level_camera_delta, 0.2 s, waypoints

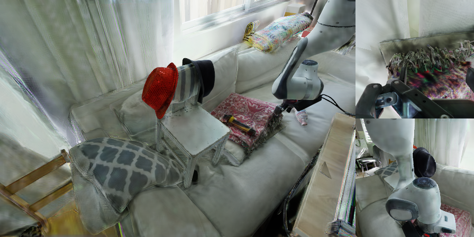R 558 713 741, 5 99 10, -91 9 -40, 83. Camera 884, -5 69 73, 100 7 0

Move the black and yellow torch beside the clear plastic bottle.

R465477487498491504500
